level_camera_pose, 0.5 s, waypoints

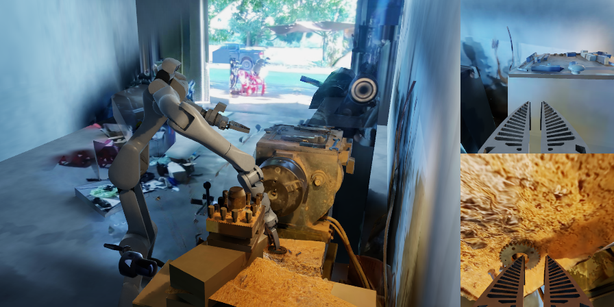R 179 924 1444, 32 94 12, -50 6 86, 38. L 92 638 2118, 94 33 -10, -11 1 -99, 20. Base. Camera 905, 0 34 94, 100 0 0
R545731611532594512450506586038 L523659779594533490489501401020 B500500500

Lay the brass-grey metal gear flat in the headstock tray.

R545732611530595511449506586038 B499500499
